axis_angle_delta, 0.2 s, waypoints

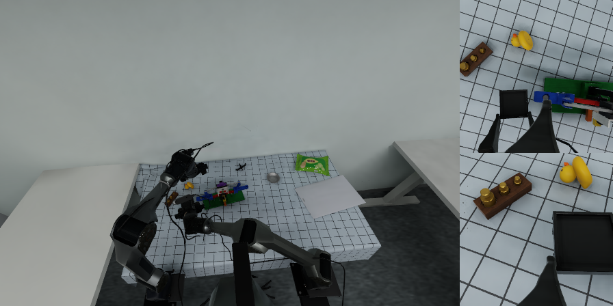R 319 221 91, 68 22 -70, 32 -95 1, 56. L 392 170 275, 40 -1 -92, 25 -96 12, 68. Camera -113 7 984, 66 -1 -75, -5 -100 -3

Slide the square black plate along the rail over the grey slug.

right position: 0.8 0.5 -0.5; rotation: 0.35 -0.94 -0.01 2.8; gripper: 1.5
left position: 0.0 0.0 0.0
